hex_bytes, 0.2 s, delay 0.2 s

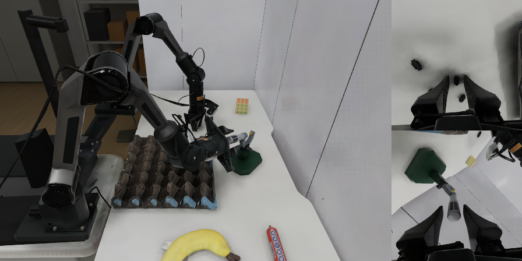R 113 449 616, 63 30 71, -38 -68 63, 43. L 5 586 903, 1 100 -1, -41 0 -91, 31. Camera 598, 0 56 83, 100 0 0

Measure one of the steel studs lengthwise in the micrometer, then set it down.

8067F88018068047F7954800800800800800800BA0
